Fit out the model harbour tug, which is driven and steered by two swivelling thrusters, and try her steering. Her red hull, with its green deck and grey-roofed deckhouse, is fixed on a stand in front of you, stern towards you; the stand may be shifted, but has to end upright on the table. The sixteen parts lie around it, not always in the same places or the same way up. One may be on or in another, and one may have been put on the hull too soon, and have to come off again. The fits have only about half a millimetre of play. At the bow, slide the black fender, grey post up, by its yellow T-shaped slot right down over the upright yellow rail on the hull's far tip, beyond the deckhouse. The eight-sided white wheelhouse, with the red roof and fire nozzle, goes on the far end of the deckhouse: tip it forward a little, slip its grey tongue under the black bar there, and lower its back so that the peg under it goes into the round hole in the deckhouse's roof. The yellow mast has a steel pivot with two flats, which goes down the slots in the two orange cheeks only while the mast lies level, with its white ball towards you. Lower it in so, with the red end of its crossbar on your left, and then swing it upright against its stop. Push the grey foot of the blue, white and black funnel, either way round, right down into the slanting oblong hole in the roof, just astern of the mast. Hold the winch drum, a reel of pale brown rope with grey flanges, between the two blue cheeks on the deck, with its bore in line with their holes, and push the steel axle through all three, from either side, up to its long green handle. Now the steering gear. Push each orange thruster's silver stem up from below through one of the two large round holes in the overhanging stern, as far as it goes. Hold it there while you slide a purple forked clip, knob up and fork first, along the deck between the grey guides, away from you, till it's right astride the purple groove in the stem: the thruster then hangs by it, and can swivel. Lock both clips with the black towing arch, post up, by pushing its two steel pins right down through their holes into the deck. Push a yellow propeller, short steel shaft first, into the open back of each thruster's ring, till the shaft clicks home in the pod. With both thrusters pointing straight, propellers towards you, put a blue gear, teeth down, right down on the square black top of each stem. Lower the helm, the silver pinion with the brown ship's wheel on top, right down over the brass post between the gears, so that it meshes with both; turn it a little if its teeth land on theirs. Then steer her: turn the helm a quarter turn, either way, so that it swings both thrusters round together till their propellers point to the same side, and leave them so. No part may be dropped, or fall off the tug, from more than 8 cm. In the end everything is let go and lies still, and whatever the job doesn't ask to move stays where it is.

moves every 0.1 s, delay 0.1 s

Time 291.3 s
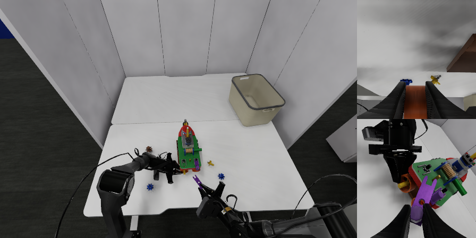C550 R526685308446534577554444563014 L500719335566575504488505599022

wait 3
R491498497498497504490
R482495494496495508490
R462489483490489517490
R445484474485483524490
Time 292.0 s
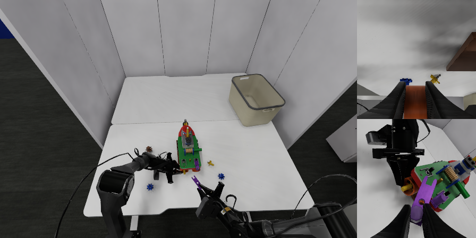C550 R523684307442533575555448565014 L500718335566575505488505599022

R436483463478478526490
R434485455474475524490
R440493449469474517490
R448500447467474510490
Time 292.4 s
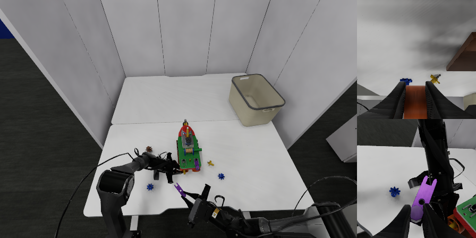C550 R504678296419528552548481585014 L500718335566575505488505599022

R463512453466479500490
R475520460467484492490
R491529479472493483490
R502535495475501477490
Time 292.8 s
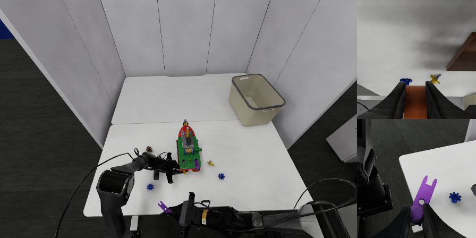C550 R492679283410536523529513595014 L500718335566575505488505599022

R509532505482504478490
R512525514489509482490
R510516517496511487490
R515518532498517484490
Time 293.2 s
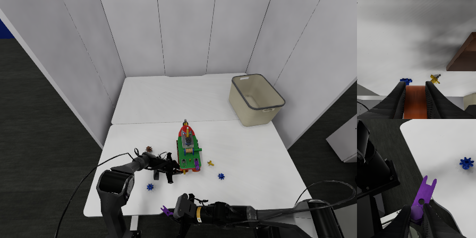C550 R494688283421560514536528589014 L500718335566575505488505599022

R522515552501527482490
R530512568503535481490
R533501577507540486490
R534492580511541491490
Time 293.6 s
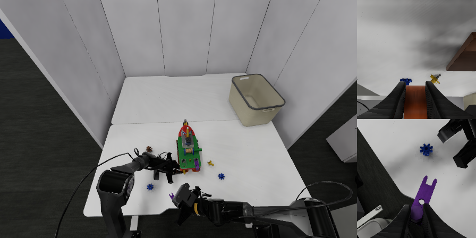C550 R500690297439571534563518575014 L500718335566575505488505599022

R529490570512535496490
R524491560512529499490
R515502542509519500490
R509512529505511499490
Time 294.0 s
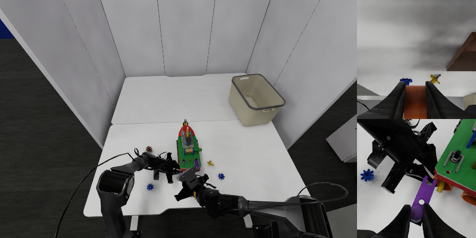C550 R508687316458568561586508550014 L500718335566575505488505599022

R505515518503505499490
R504516511501503498490
R503512506
R503509504
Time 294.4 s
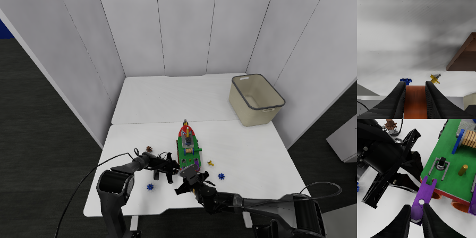C550 R508689321462565566589507545014 L500718335566575505488505599022

R503507504
R503506504
R504506504
R504506504
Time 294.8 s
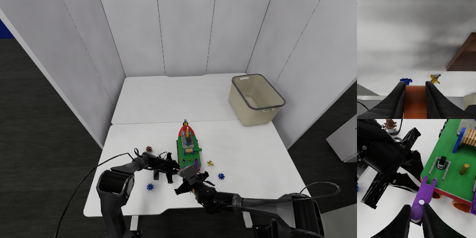C550 R508690321462565566589507544014 L500718335566575505488505599022

R503505503
R502503502
R501502501
hold
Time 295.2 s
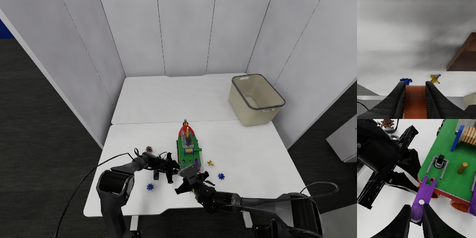C550 R509691322463566566590506544014 L500718335566575505488505599022

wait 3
R501501502
R501503503500501499490
R500505504
R499505504
R498502505500501500490
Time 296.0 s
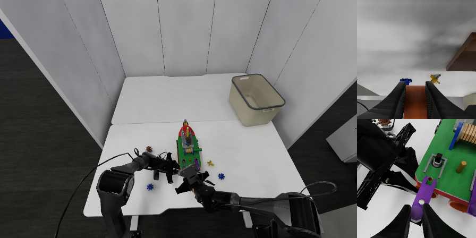C550 R509693323465566566590505543014 L500718335566575505488505599022

R498500504
R498499504
R497499504
R497500505500502500490
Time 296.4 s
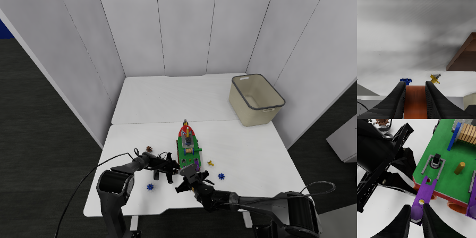C550 R509693324466566567590504543014 L500718335566575505488505599022

R497500507
R500500500500500500490
R500500500500500500490
hold
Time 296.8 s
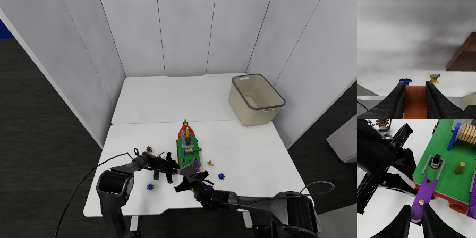C550 R509693324466566567591505542014 L499718335566575505487505599022

hold
R499498498
R497496495499499499490
R497496494
R498495495
R498496497
R498497499
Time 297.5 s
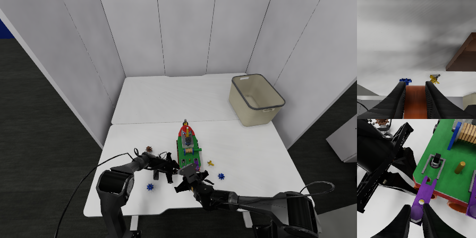C550 R509693324466567566591504542014 L499718335566575505487505599022

R498498500
R498498500
R497499500
R497499500
R497499502500501500490
R497499503
R497499503
R498500504
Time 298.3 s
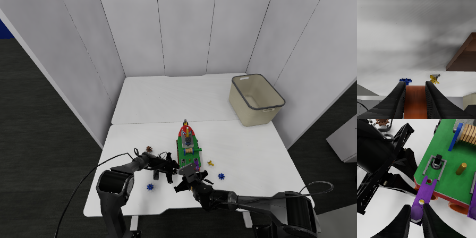C550 R508693324466567566591504542014 L499718335566575505487505599022

R499500503
R499499502
hold
hold
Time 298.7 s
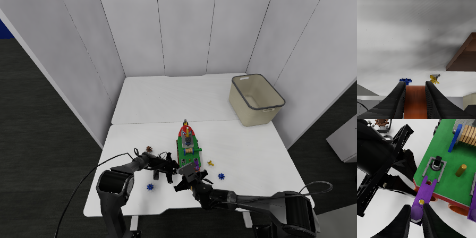C550 R508693324466567566591504542014 L499718335566575505487505599022

R499500503500501500490
R499500504
R498500506499502500490
R498500508
R498500508
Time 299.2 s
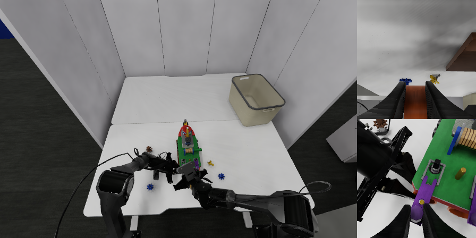C550 R508693326467567567591504541014 L499718335566575505487505599022

R498500507
R498500507
R499500505
R500500503
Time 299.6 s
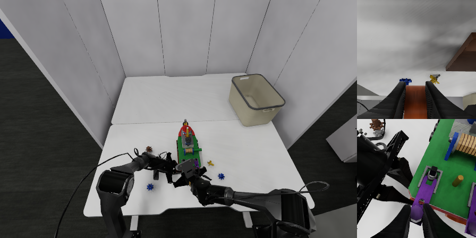C550 R508693329468567567592503540014 L499718335566575505487505599022

R500500502
R500500503
R500501503
R499500504
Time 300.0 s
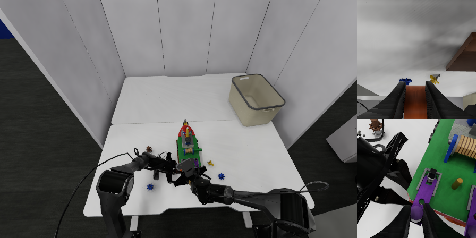C550 R507693329468567567592503540014 L499718335566575505487505599022

R499500505
R500500506
R500500505
R500500504
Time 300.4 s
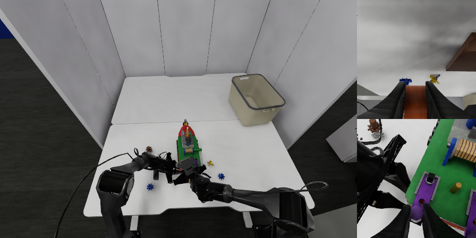C550 R507693331468567567592503540014 L499718335566575505487505599022

R500500504
R500501503
R500500503
R500500503
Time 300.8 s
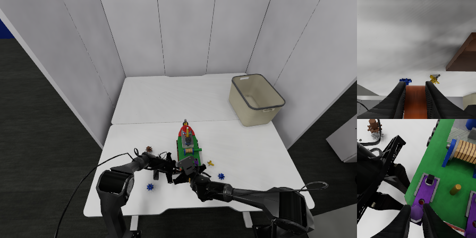C550 R507693332468567567592504540014 L499718335566575505487505599022

R500501503
R500501502
R500501502
R500501502
R500500502
R500500500
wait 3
R499499500500500500518 L500500500500500500518
R499498499500499501518 L499501500500500501518
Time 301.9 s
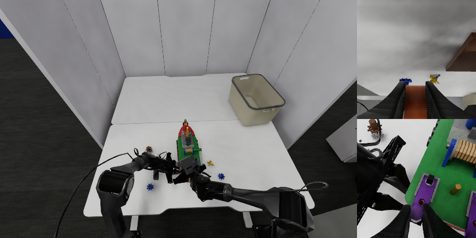C550 R507693332468568567592504540016 L499718335566575505487505599023

R499498499500499501514 L499501500500500500515
R498497496
R498492493 L497496500
R499487491 L496491500
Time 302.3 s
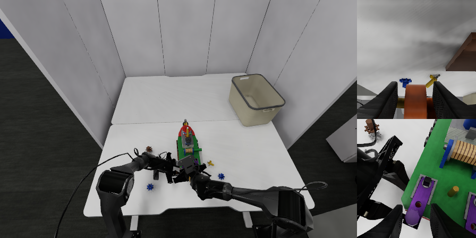C550 R508693333469568567592504539031 L499718335566575505487505599039

R503478491 L491482498501502501500
R508469492501499502500 L486476497501503502500
R518467508504496505500 L481480491506511506500
R526469524507494507500 L478487487510519509500
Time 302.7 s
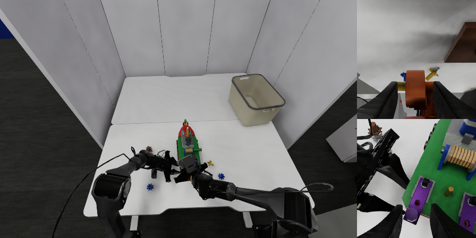C550 R509688332467567566591505540031 L497712335566575505490502599039

R542476537511491510500 L474497482515529513500
R552481542514487511500 L471503480519536515500
R559483531516484512500 L467506479520540516500
R556485517514483511500 L463507481520542517500
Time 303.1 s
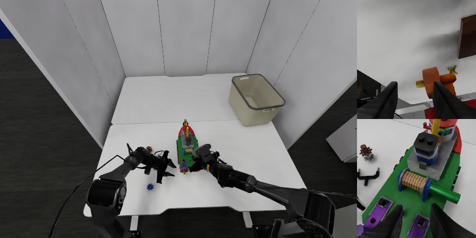C550 R522683343458558569588509546031 L489710331558581500515490598039

R538487503511487509500 L473505488514529512500
R537487489514486509500 L470504490513529512500
R543486480517486511500 L465504490513532514500
R545485466518485513500 L456502489514540517500
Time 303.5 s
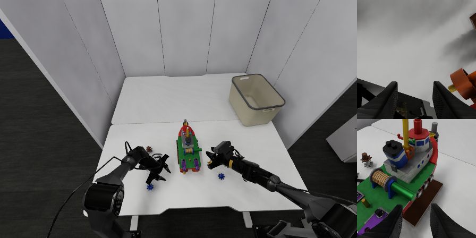C550 R540681349443545569580511559031 L479711327545589495552478583039

R539484454518485513500 L451501490514543519500
R523485454515486510500 L447499492512544520500
R512487460512489508500 L445498493510544520500
R503491475508493505500 L449501497508544521500
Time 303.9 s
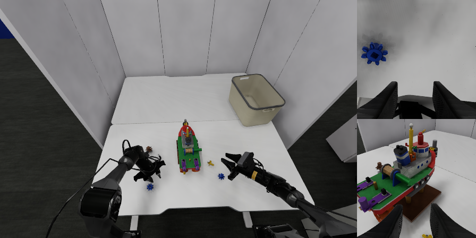C550 R556677338428523566569510571031 L462710326522597493589483542039

R499494486505495503500 L454505499506544522500
R497496492503497501500 L462511504504544522500
R497496494 L470514507502545521500
R497498495 L477517510501546520500
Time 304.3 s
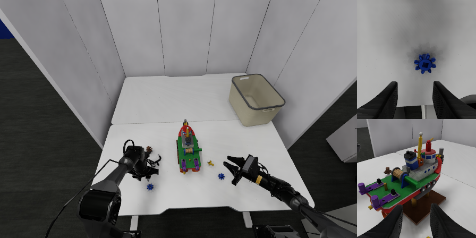C550 R557676335425518564566509575031 L449710327497600494600503495039

R497498495 L480519512499546520500
R497498496 L484517516499547520500
R497498497 L487515519498547519500
R498499498 L492512521497547519500
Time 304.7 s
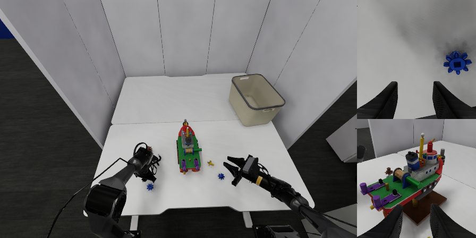C550 R557676334425517564565508575031 L445713332474597501583522449039

L495511523497547518500
L501510524496547518500
L505510525495547518500
L511509525495547518500
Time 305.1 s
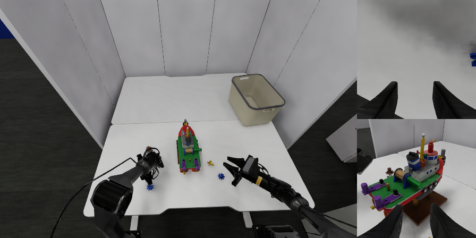C550 R556676334425517563565508575031 L446715340460591515542532415039

L514509525494547518500
L520509524494547518500
L524510524493547519500
L529510522493547519500
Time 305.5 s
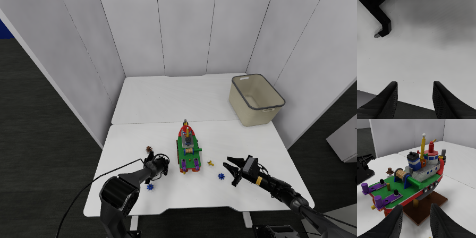C550 R556676334424517563565508576031 L453717347455584532490530405039

L532511520493547519500
L535511516493546519500
L537512513493545519500
L532512508494536515500
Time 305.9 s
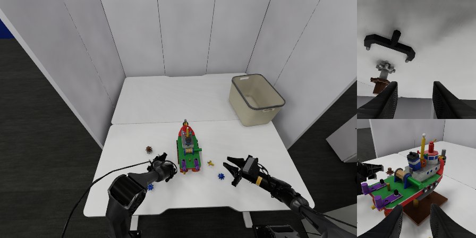C550 R556676334424517563565508576031 L464719352459577548442518421039

L525511504494528512500
L515510501496517507500
L508509499497509505500
L504508497497505503500
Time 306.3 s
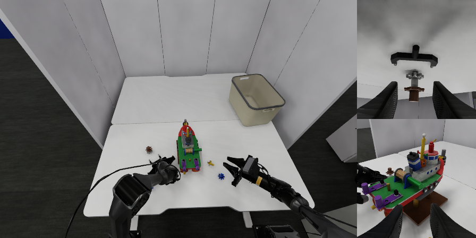C550 R556676334424517563565508576031 L471721353464575556422508439039

L502508497498504502500
L502507497498503502500
L501507497498503501500
L502506497498503501500
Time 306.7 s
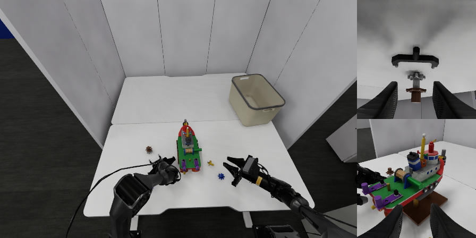C550 R556676334424517563565508576031 L471721353464575556420507440039

L501504498
L501503499
hold
hold
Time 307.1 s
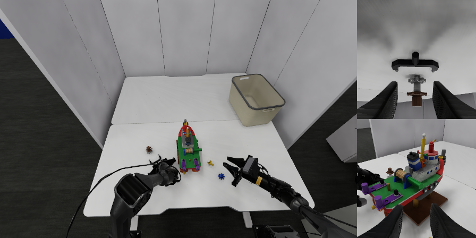C550 R556676334424517563565508576031 L472723352465576555419505442039

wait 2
L498504503500499500496
L497509505
L495515508
L495516509
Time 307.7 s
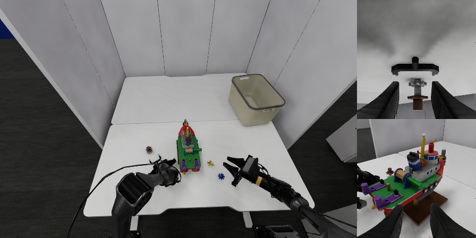C550 R556676334424517563565508576031 L472725352465576555418504443036

L494515510
L496509508
L496507508
L497505508
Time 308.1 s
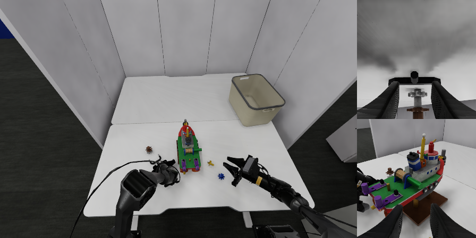C550 R556676334424517563565508576031 L470730354465576555418503443036

L497506508
L497505508
L498503508502498499500
L498502508503498499500
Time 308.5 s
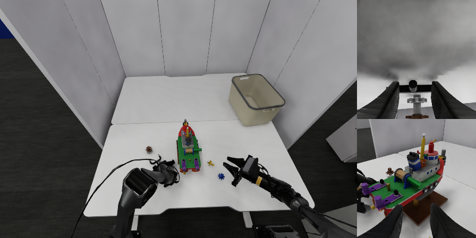C550 R556676334424517563565508576031 L469733354465576554418503443036

L498503508503498498500
L497503507
L497502505
L498502504
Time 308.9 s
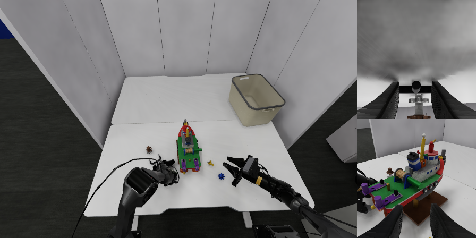C550 R556676334424517563565508576031 L470733356465575556418505443035

L498502503
L498502503
L498502503
L498502502
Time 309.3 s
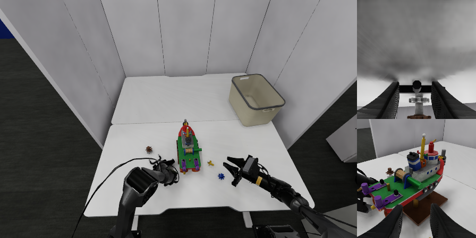C550 R556676334424517563565508576031 L469733356465575556418505443035

L499502500
L499502499
L499502499
L499502499
L499499500500500500465
